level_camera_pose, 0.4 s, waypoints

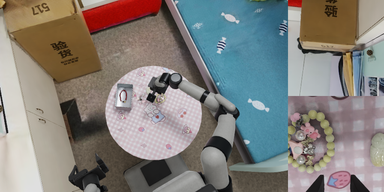R 78 1219 420, -4 100 -6, -88 -1 47, 22. L -228 913 15, -37 62 69, -87 4 -50, 89. Camera 1291, 0 95 30, 100 0 0
R520805355496600494412499547022 L443728254463562569413504450089

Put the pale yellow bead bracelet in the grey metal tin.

R521820354496600493412500548023
